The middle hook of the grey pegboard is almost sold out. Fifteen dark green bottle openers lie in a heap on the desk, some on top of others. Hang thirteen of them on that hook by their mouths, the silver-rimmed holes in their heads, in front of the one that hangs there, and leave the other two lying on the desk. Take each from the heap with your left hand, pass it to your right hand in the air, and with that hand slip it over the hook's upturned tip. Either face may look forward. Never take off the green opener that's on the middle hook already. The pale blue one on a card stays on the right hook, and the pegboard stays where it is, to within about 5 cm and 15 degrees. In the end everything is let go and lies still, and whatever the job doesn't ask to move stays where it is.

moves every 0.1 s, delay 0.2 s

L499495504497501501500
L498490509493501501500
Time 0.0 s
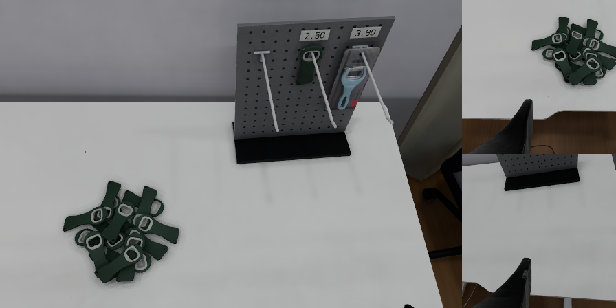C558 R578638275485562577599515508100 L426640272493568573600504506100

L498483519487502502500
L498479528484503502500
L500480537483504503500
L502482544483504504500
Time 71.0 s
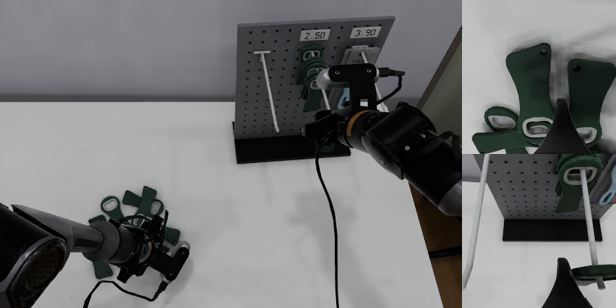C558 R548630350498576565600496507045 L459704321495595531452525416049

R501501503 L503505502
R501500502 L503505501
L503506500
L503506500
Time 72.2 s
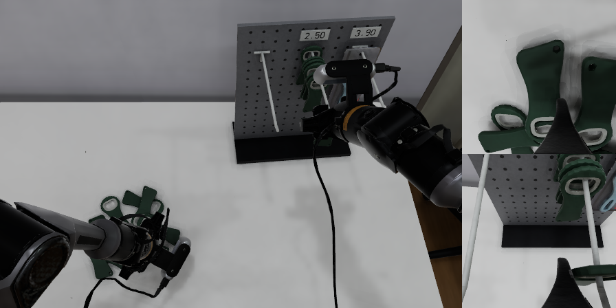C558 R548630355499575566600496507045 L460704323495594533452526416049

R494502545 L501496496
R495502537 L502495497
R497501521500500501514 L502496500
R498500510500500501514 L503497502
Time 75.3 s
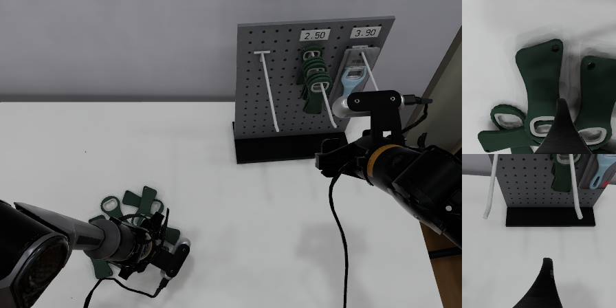C558 R550623332498574567600496507068 L459704322495595532452526416049

L505444480500493497537
L508440473499493495518
L509459479499499496506
L509479488499507499500
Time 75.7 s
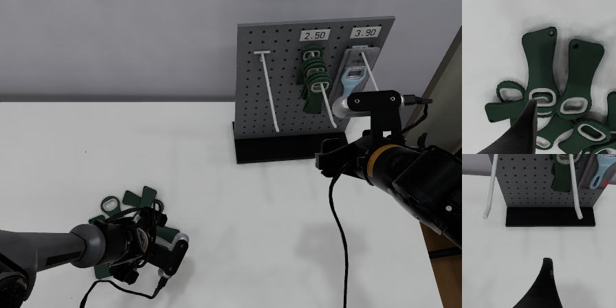C558 R550623332498574567600496507068 L460691318494595531458526413096

L506497498500509501500
L505504504501509502500
L503503505501506501500
L504502504501504500500
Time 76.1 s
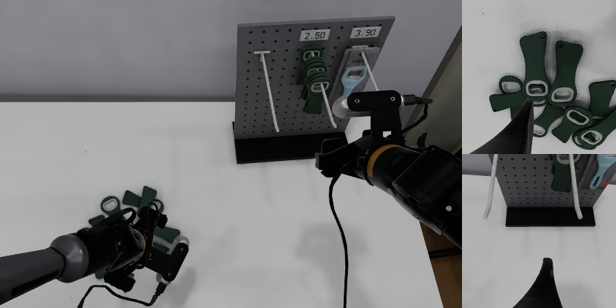C558 R550623332498574567600496507068 L461684314495595530456525414099

L505499503501503499500
L504499503
L504499503
L505499504
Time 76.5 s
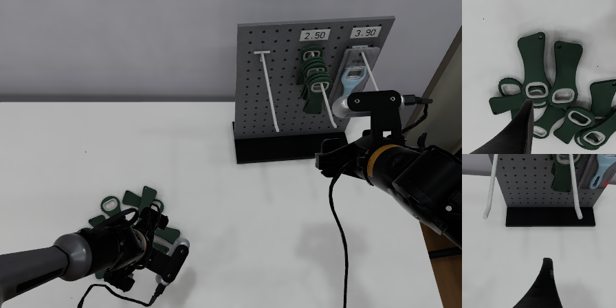C558 R550623332498574567600496507068 L461685314494595530454524415099

L504499503
L503499502
L502498502
L501499502
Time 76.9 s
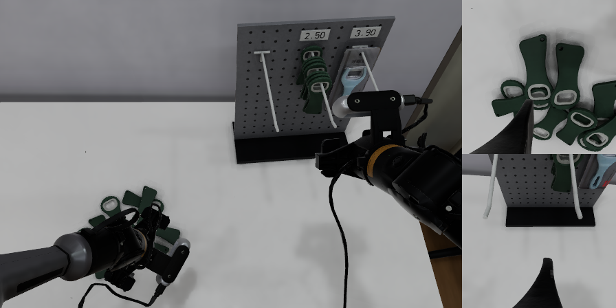C558 R550623332498574567600496507068 L461685315495595530453524415099

L501499502
hold
hold
hold
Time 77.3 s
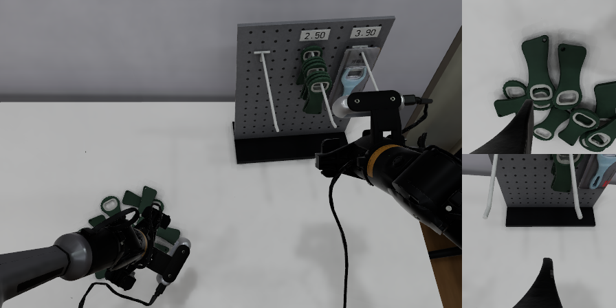C558 R550623332498574567600496507068 L462685315496595531452525416099

hold
L502508504501499499460
L504516508502498499460
L507529512502498498469
L507538513502499498488
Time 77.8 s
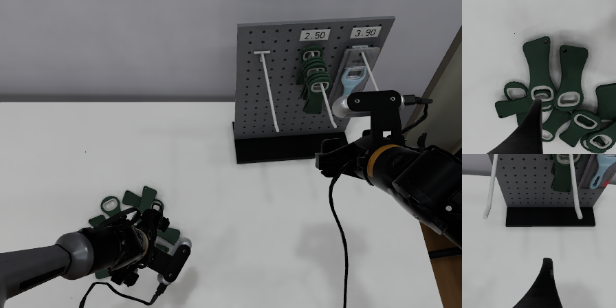C558 R550623332498574567600496507068 L462686316496595531452526416076

L506540511
L503537510500499499500
L501529507
L499522506
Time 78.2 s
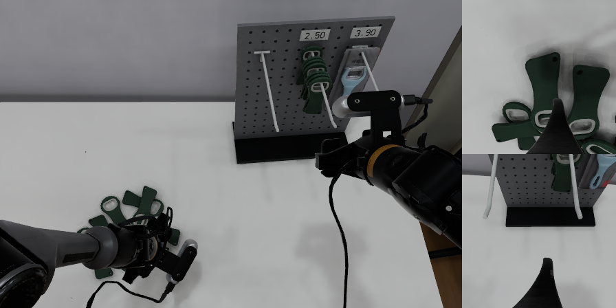C558 R550623332498574567600496507068 L464697319497595532452527416055

L498513503500498500500
L498507502
L497506498
L497506497498498501500
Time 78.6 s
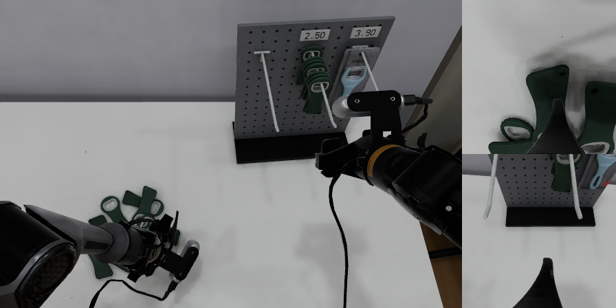C558 R550623332498574567600496507068 L465704322498594534452528417055

L497506496497498501500
L497506496497499501500
L496507496
L496506496
